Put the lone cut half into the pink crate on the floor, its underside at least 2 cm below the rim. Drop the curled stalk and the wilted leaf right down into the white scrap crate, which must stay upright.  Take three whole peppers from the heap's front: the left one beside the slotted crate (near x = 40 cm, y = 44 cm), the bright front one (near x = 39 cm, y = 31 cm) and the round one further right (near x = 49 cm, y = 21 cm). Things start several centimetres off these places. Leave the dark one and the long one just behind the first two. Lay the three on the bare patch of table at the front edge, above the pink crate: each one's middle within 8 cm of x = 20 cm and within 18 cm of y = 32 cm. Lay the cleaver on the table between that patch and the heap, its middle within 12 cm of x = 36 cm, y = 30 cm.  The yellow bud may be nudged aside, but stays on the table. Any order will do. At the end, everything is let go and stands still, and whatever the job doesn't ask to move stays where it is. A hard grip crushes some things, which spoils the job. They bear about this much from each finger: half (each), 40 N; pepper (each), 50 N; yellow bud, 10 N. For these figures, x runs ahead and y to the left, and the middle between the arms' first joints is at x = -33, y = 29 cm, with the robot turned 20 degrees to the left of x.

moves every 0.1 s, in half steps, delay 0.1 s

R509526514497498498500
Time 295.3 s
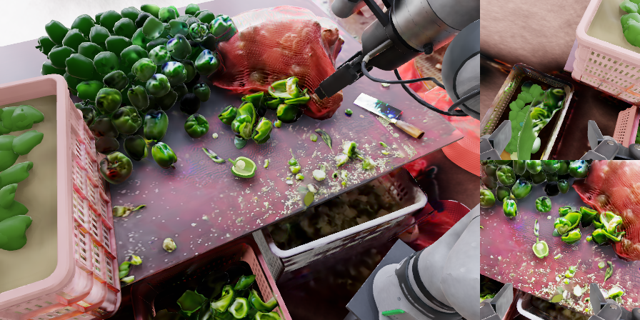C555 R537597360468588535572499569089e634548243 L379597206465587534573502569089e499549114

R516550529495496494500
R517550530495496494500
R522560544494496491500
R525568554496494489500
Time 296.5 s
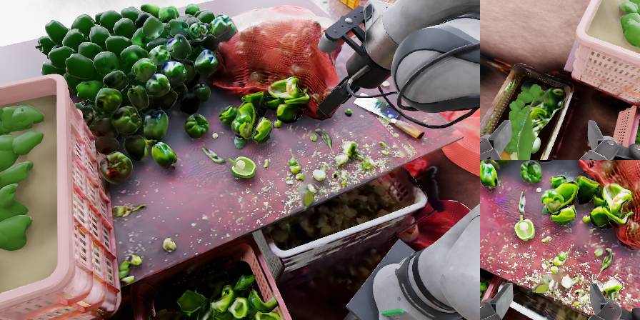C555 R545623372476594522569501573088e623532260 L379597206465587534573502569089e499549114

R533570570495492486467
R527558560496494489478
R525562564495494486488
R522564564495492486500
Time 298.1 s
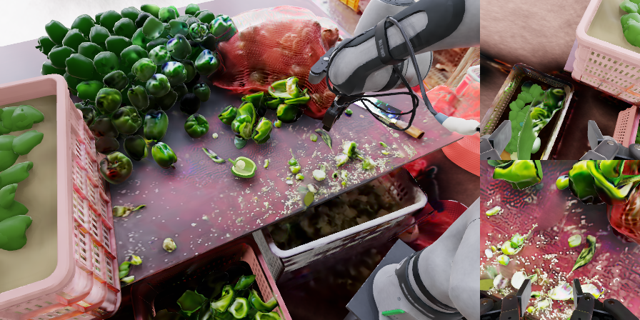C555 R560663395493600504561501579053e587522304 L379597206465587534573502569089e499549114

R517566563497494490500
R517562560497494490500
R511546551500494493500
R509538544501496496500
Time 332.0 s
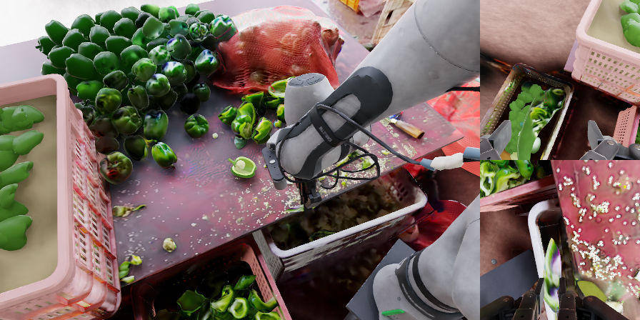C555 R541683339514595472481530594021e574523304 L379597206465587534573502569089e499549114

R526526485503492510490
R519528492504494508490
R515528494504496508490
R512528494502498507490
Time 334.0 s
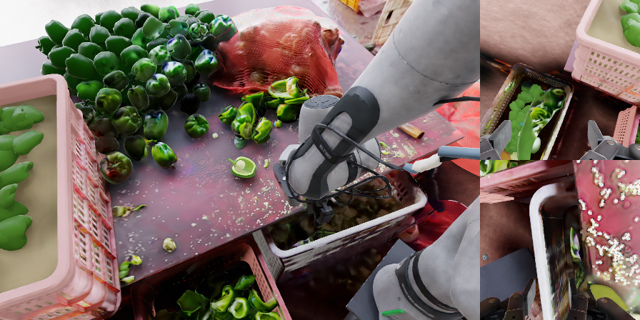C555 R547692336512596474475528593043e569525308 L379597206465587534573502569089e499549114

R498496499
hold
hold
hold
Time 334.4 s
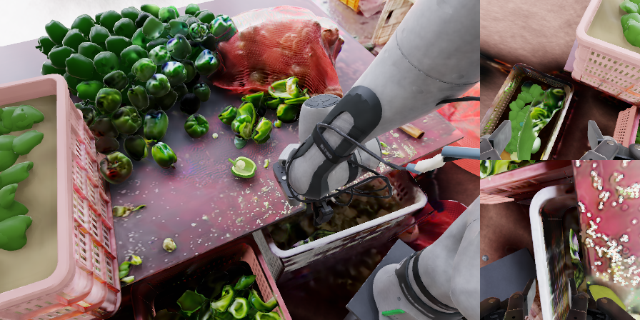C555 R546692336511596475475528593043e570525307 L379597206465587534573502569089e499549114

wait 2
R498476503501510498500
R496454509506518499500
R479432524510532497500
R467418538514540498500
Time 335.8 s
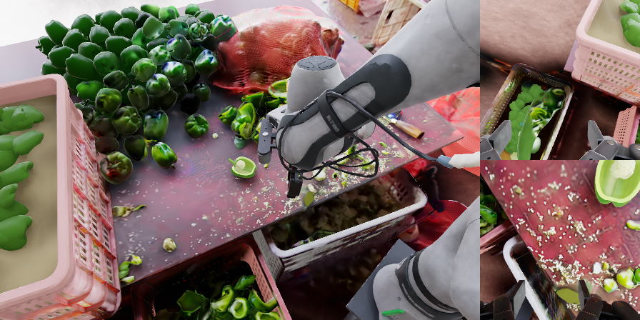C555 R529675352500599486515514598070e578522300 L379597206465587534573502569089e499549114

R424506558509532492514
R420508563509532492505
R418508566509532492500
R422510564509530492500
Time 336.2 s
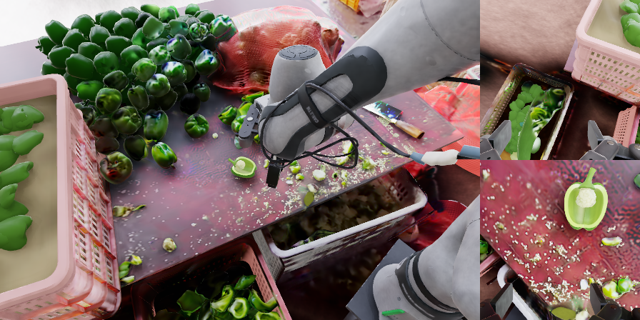C555 R518673359498600491531510594090e574523303 L379597206465587534573502569089e499549114

R423514562509530492500
R431520558509528492500
R437522553509524492500
R445524546507520490500
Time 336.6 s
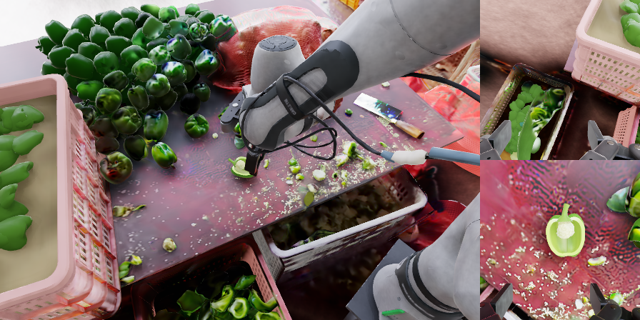C555 R508672367496600495545506589090e568525306 L379597206465587534573502569089e499549114

R457524538507514490500
R465528534506510492500
R471532528504508491500
R478532526504506491500
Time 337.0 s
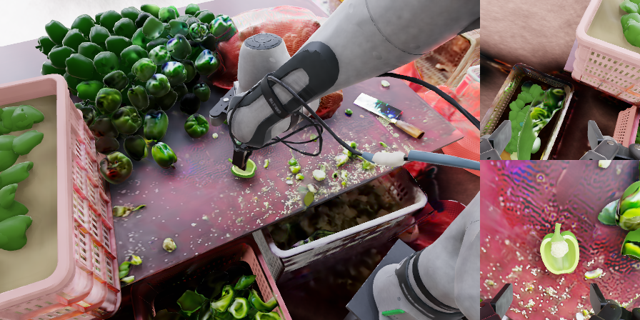C555 R503673371497600497552504586090e564527309 L379597206465587534573502569089e499549114

R479534524503504492500
R478534523505504494500
R478532523505504494500
R476532522505504494500
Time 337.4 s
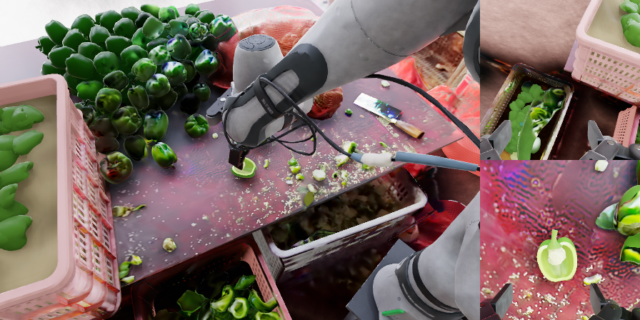C555 R501675373498600497553504584090e561529311 L379597206465587534573502569089e499549114

R478528519505502494500
R482526517505502494500
R485524514504502495500
R489522512504502495500
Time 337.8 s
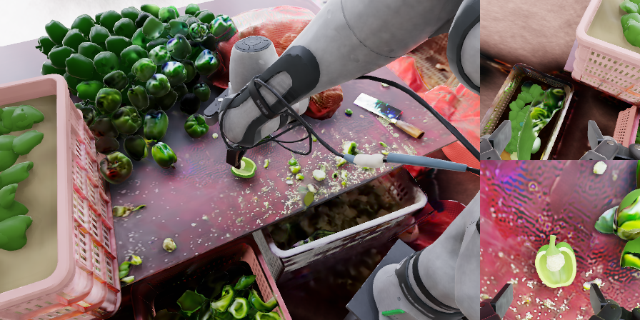C555 R500676374498600497554503584090e559530312 L379597206465587534573502569089e499549114

R489520512504502495500
R489518512504502495500
R490518510504500495500
R494514508
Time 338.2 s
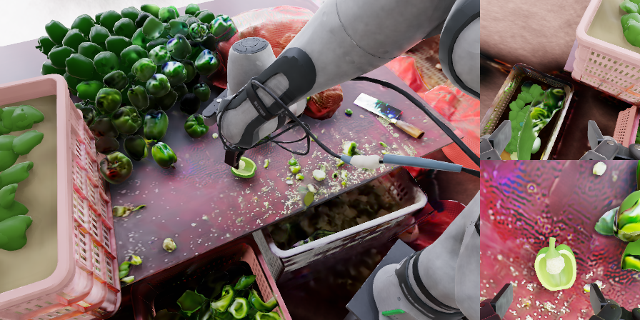C555 R499678375499600498555502583090e558531313 L379597206465587534573502569089e499549114

R500508507
R502502507
R504496505
R504494501
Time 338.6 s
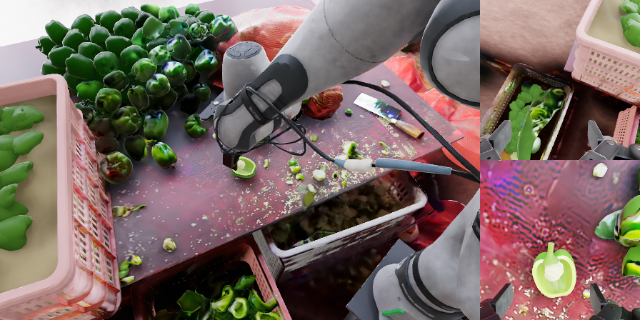C555 R498679376501600499555500584090e556532313 L379597206465587534573502569089e499549114

R502494497
R502496494
R502496494
R502496494
R504496495
R504496495
R504496495
R504496495
R504496495
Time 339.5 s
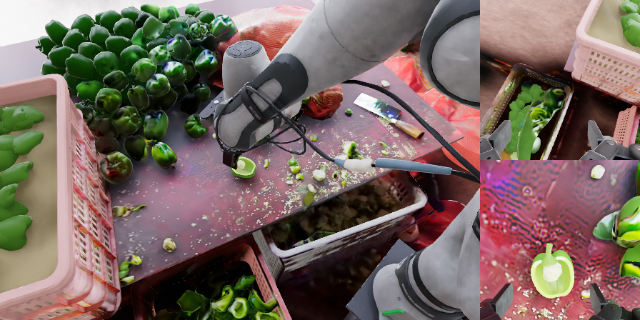C555 R498679376501600499555500584090e556532313 L379597206465587534573502569089e499549114

R504498495
R504500495
R502500497
hold
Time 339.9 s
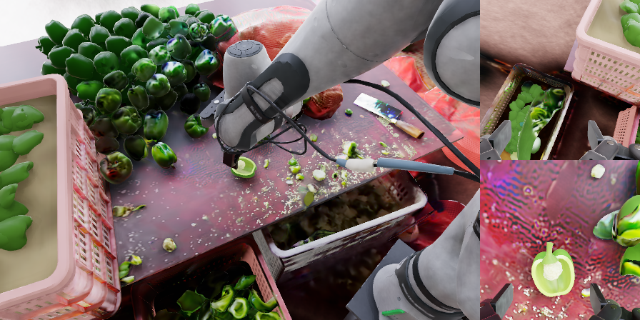C555 R498679376500600499555500584090e556532313 L379597206465587534573502569089e499549114

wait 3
R501518498500498500500
R502538497502496501500
R502560497
R497578500
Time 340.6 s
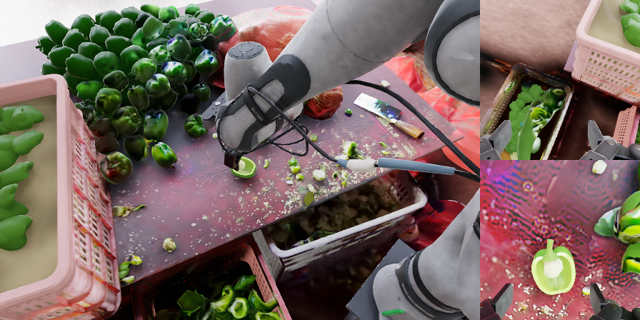C555 R499680375501600499555500584090e556532313 L379597206465587534573502569089e499549114

R494586505
R491588508
R490566510
R488546513
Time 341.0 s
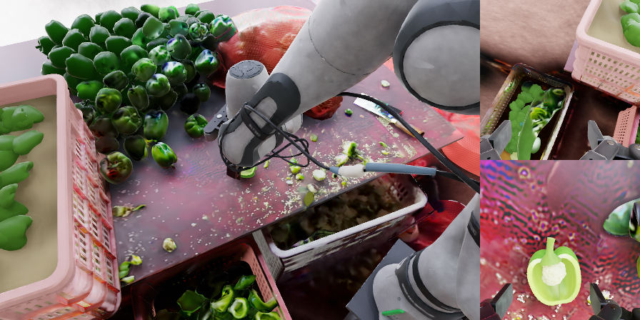C555 R501689373502600500553499585090e551536316 L379597206465587534573502569089e499549114

R485526516
R482514517
R481512516
R482512514
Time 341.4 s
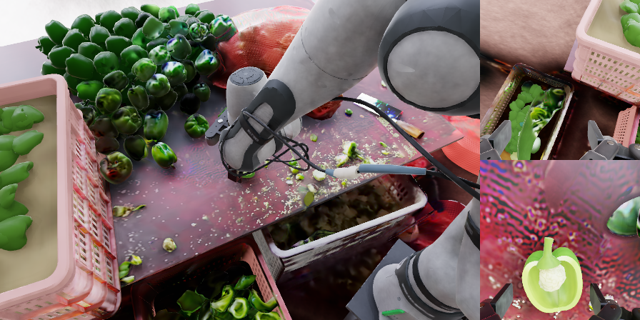C555 R501692373502600500553499585090e550537317 L379597206465587534573502569089e499549114

R486514512499500504460
R491514508499500502460
R496510505500500500460
R498506503500500500460
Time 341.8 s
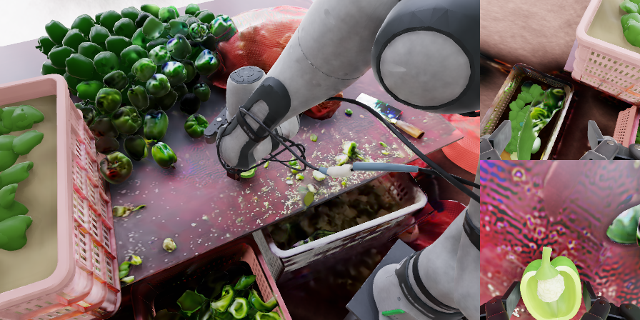C555 R499694375500600500553500585066e549539319 L379597206465587534573502569089e499549114

R498500499500500500460
R498500499500500500460
R500500497500500500460
R500500497500500500460
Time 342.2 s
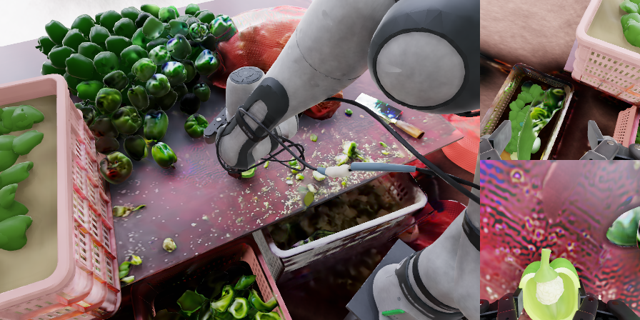C555 R499694375500600500553500585059e548539319 L379597206465587534573502569089e499549114

R500500497500500500460
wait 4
R500482497
R499464494
R499438484
R499412472
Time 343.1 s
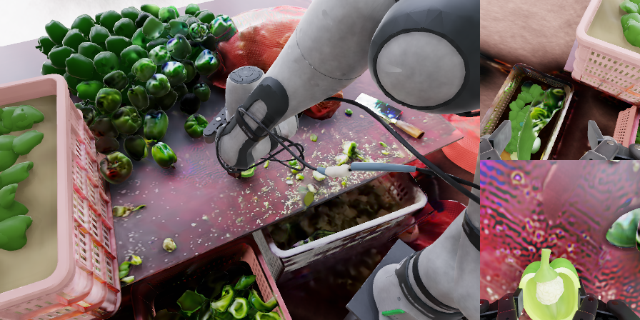C555 R498692376499600500553500585059e550538318 L379597206465587534573502569089e499549114

R504404458
R510406447
R521430453
R528454463500502493490
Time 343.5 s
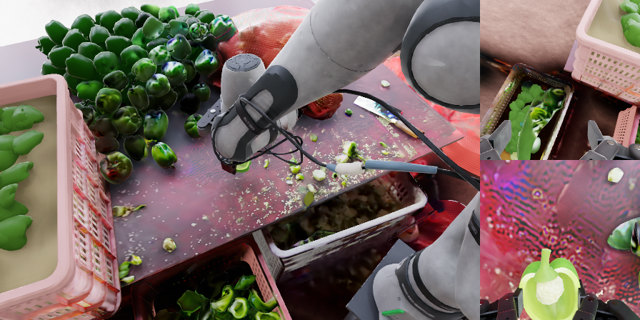C555 R494683373497600500552502585059e553534315 L379597206465587534573502569089e499549114

R532472474499502492490
R533482482499502492490
R531484486500502493490
R527484488500502493490
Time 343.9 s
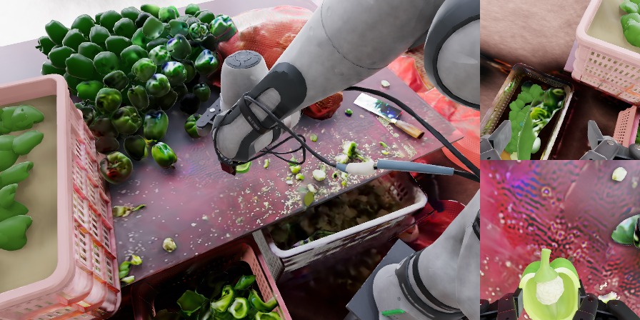C555 R495681371498600499552502585059e556532312 L379597206465587534573502569089e499549114

R521482488499502494490
R513484490
R508488493
R502496497
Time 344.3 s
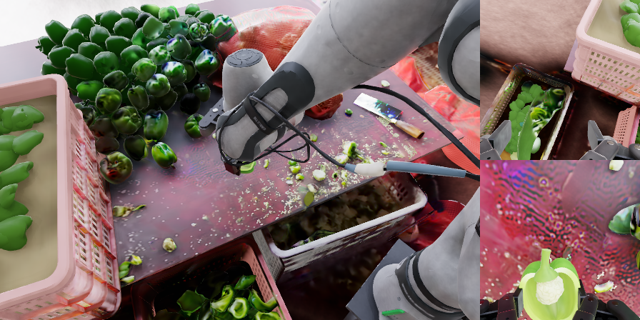C555 R498679369500600499553501585059e557531311 L379597206465587534573502569089e499549114

hold
R499504502
R498504503
R498504503
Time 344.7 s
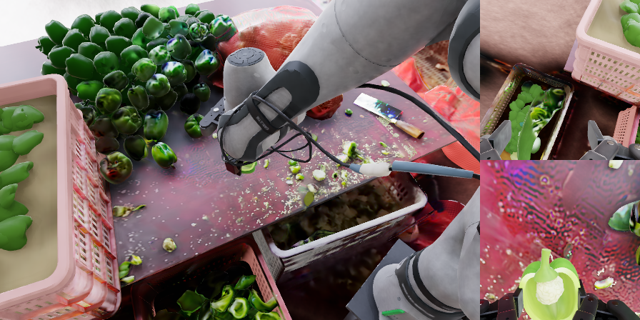C555 R498678369500600499553501585059e558530310 L379597206465587534573502569089e499549114

R498504503
R498504503
R498504503
R498504503
R498504503
R498504503
R496504505
R496502505
R496502505
R496500505
R496500505
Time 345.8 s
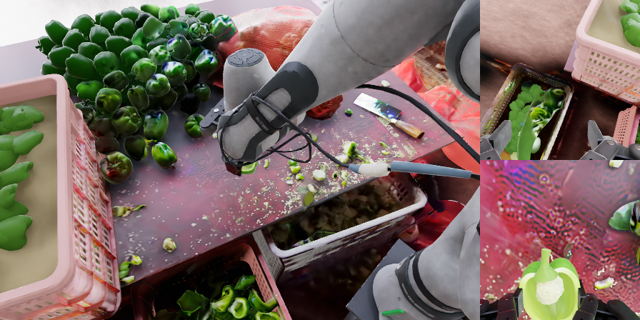C555 R499679369500600499553501585059e558530311 L379597206465587534573502569089e499549114

R498500503
hold
hold
hold
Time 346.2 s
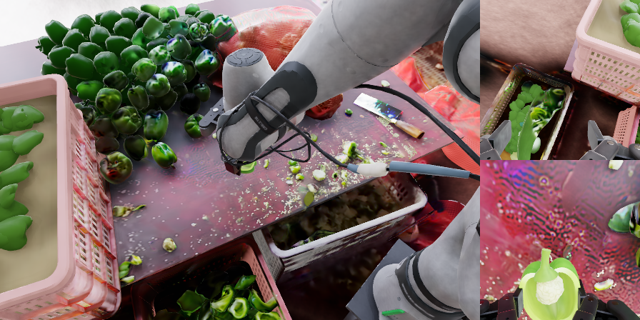C555 R498679369500600499553501585059e557530311 L379597206465587534573502569089e499549114

hold
R493500472502510501490
R486500442502522501490
R486500442502520501490
R483500422502524501490
R485496411502528501490
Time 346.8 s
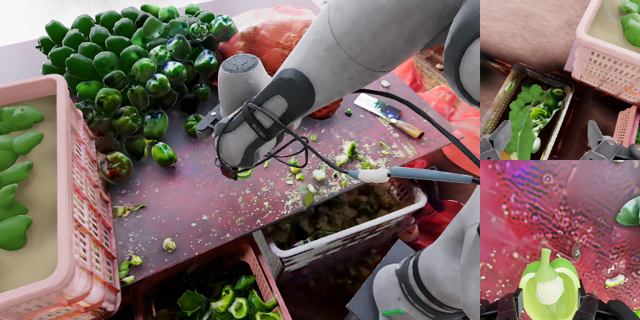C555 R496680364501600499560500580059e557530309 L379597206465587534573502569089e499549114

R485492401502532501490
R491488418503524502490
R493486417503526502490
R493486412502530504490
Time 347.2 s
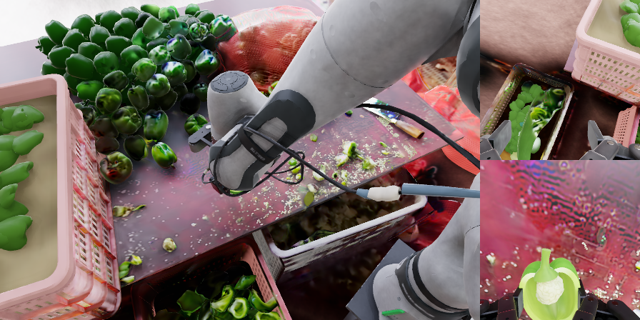C555 R492681353502600499570500572059e556530305 L379597206465587534573502569089e499549114

R492488401502534504490
R494488418502526504490
R494488415502526504490
R493488412502528504490
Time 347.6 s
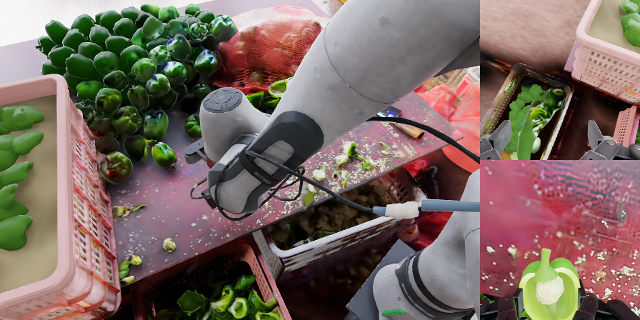C555 R489681342502600499579499561059e556528302 L379597206465587534573502569089e499549114

R491488403502532504490
R495488421500526503490
R494488418500526503490
R494488415502530504490
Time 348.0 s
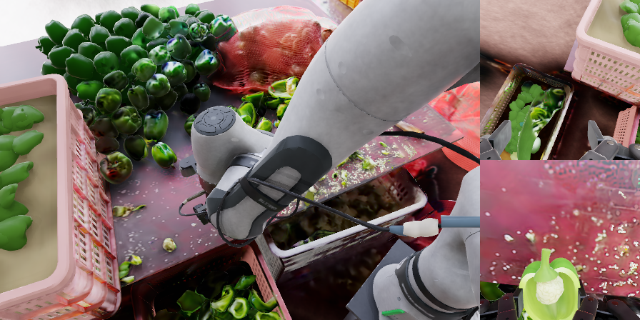C555 R487680330501600499587499549059e556528298 L379597206465587534573502569089e499549114

R492490404502534504490
R497490420502526504490
R497490418500526503490
R495490416502528501490
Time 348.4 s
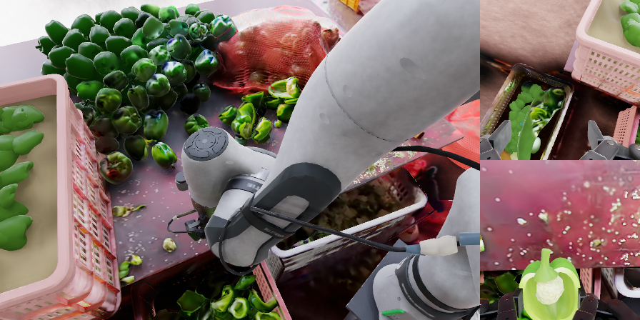C555 R484681319501600499593499536059e556527295 L379597206465587534573502569089e499549114

R493490407502534501490
R497490425500526503490
R497492420500526503490
R496496419500530503490
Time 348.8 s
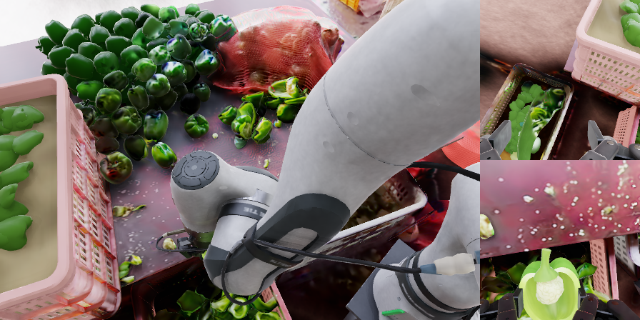C555 R481681308501600500597499523059e556527291 L379597206465587534573502569089e499549114

R492500414500534503490
R490516410500534503490
R489534412502534501490
R493544427502530501490
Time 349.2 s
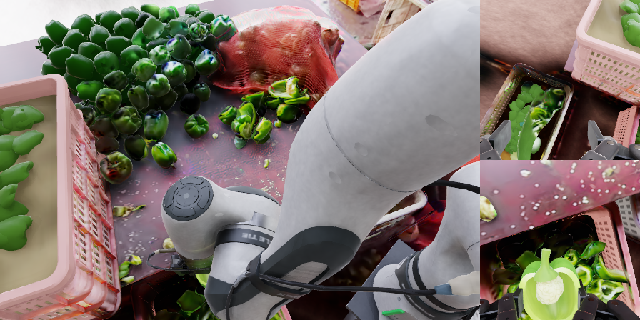C555 R479681294500600500600500505059e554528288 L379597206465587534573502569089e499549114

R492566444502520501490
R491582458500512500490
R490596467500506500490
R489580474
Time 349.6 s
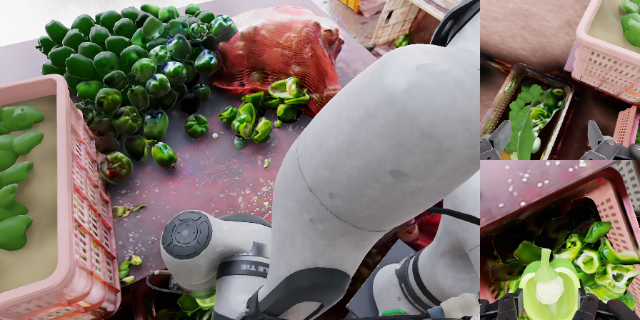C555 R478691287501600500600499498059e547532285 L379597206465587534573502569089e499549114

R490584477
R490582480
R492580481
R493576482499506502490
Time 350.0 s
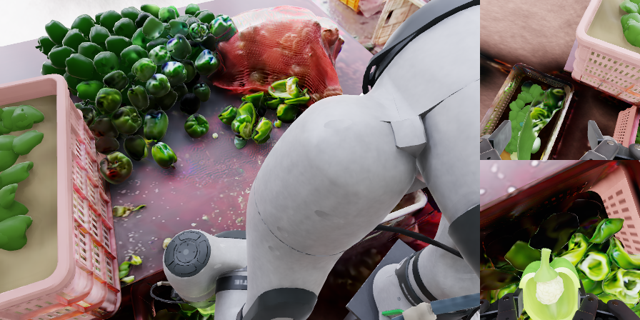C555 R478701286501600501600499498059e538538284 L379597206465587534573502569089e499549114

R495556484498506503490
R494546485498506503490
R494538485
R495532486
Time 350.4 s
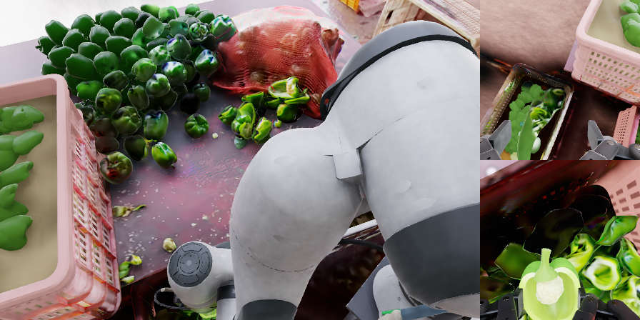C555 R477710285501600501600499498059e531545284 L379597206465587534573502569089e499549114

R497528488
R497526488
R498524489
R500522487
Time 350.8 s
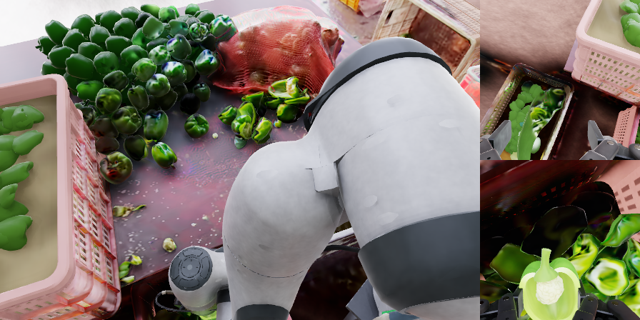C555 R477714285501600501600499498059e528548284 L379597206465587534573502569089e499549114

R500522487
R498518489
R498512489
R498506489
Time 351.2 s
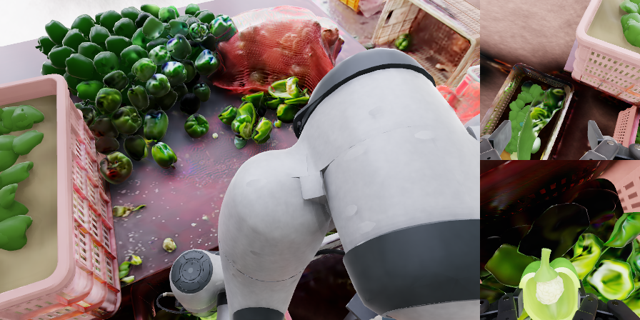C555 R477717285501600501600499498059e526550283 L379597206465587534573502569089e499549114

R498502489
R500500490
R502500491497504500514
R502500497498502499514
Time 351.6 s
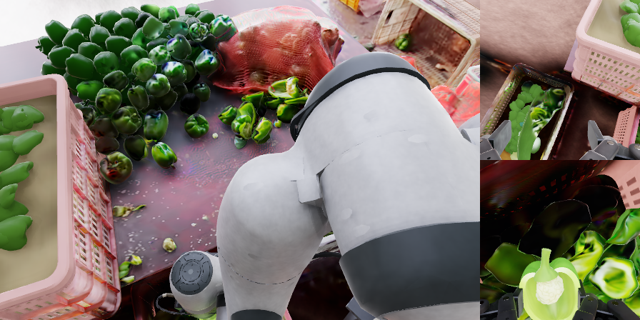C555 R477717284500600500600500497059e526551283 L379597206465587534573502569089e499549114

R503500500500500500514
R502500501500500500507
hold
hold
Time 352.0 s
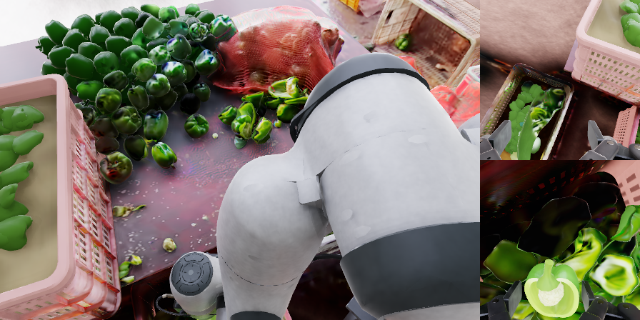C555 R476717283500600500600500496073e526551283 L379597206465587534573502569089e499549114

hold
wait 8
R502468501498502503500
R502438501497506508500
R499392504494512515500
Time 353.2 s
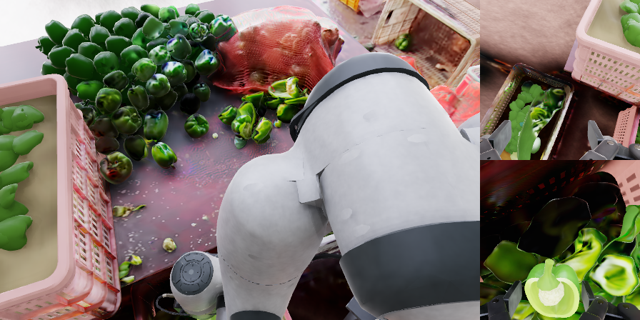C555 R476717283499600500600501495073e527550284 L379597206465587534573502569089e499549114

R498352509493516520500
R489336532490518523500
R479336554490520523500
R473366572492518521500
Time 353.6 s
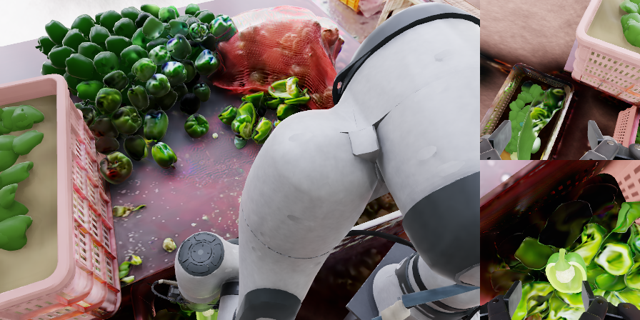C555 R472701285489599496599510486073e536541288 L379597206465587534573502569089e499549114

R471400578494514515500
R472428574493512512500
R482456547495508506500
R476462542495508506500
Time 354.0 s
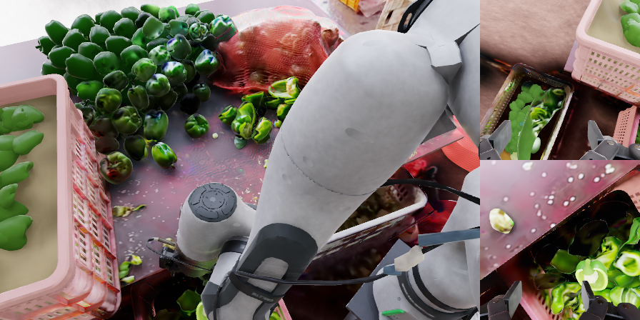C555 R466686297478597495595520477073e547533295 L379597206465587534573502569089e499549114

R466458545494508508500
R452452554493508510500
R458458546494506508500
R457460553494506508516
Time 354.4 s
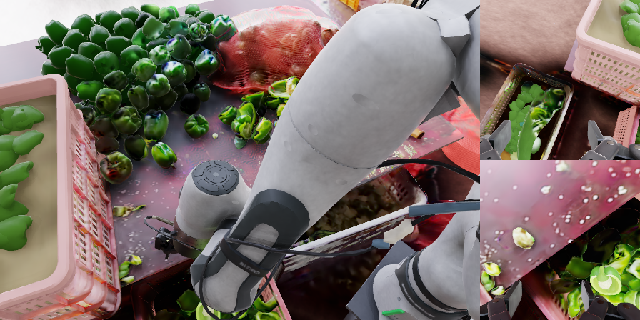C555 R462681305473596494593525472073e549532300 L379597206465587534573502569089e499549114

R457462553492508507516
R451460558491508508514
R459468544492506507500
R458472549491506508500
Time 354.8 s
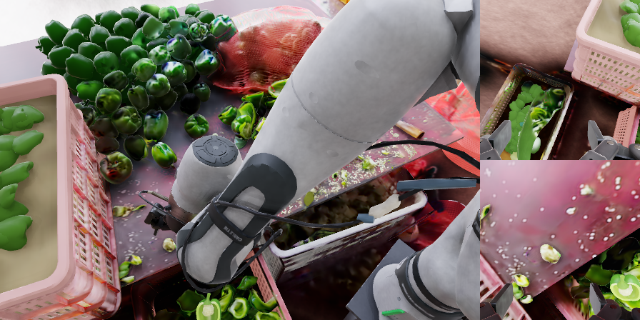C555 R456676315467594495590530467089e551532304 L379597206465587534573502569089e499549114

R453476552491508508500
R446478562490508510500
R454484548490506507500
R451488551490506507500
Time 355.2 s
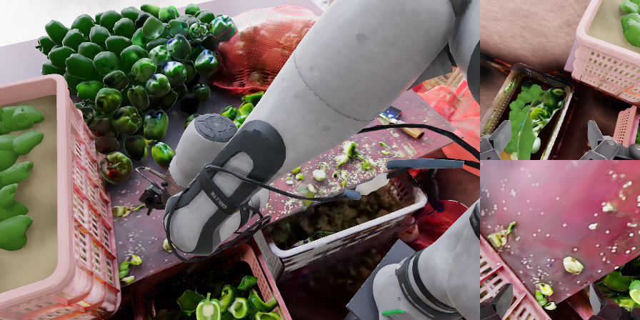C555 R451672325461592495586534462089e552532308 L379597206465587534573502569089e499549114

R448490556488506509500
R442488567489508512500
R451492551488506509500
R449492554488506509500
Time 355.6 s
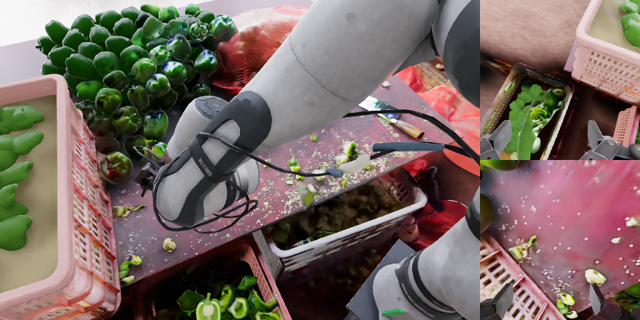C555 R446670335456590495582538457089e552534314 L379597206465587534573502569089e499549114

R447492557489506512500
R439488564488508513500
R449492551490504510500
R447492557490506510500
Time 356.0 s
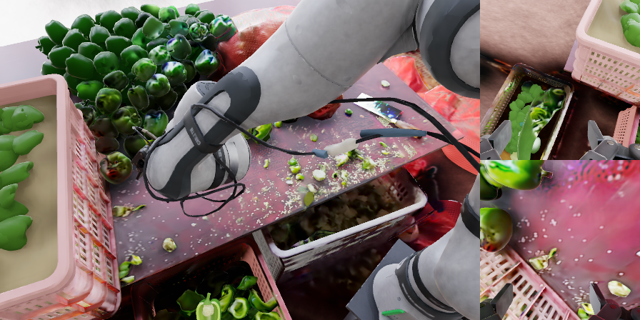C555 R441668345451587495578541452089e551537320 L379597206465587534573502569089e499549114

R444492558489506512500
R438488566488508513500
R449492551489504512500
R445494556489504512500
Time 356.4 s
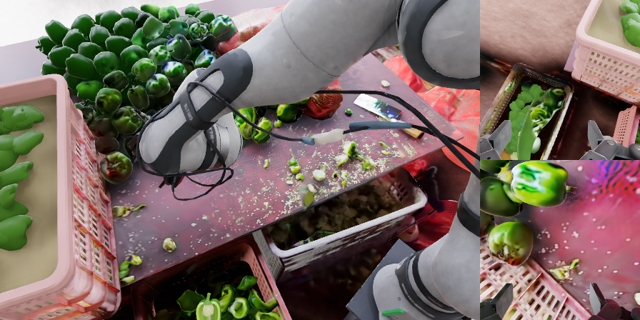C555 R435667355446584496573544447089e551541326 L379597206465587534573502569089e499549114

R443498555490504510500
R441498555490504510500
R443498549490504510500
R456502535492502507500
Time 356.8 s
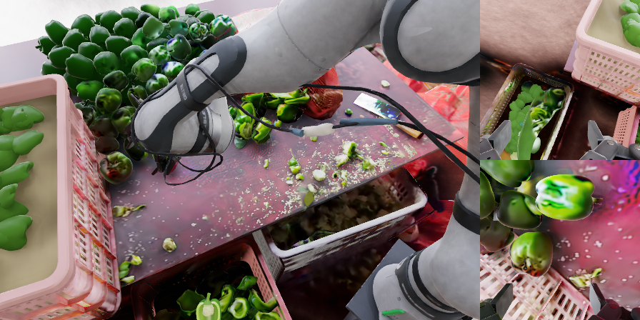C555 R430666364442581496568546443089e550545331 L379597206465587534573502569089e499549114

R461508526494500505500
R464512518493498502500
R464512515493498502500
R465512514
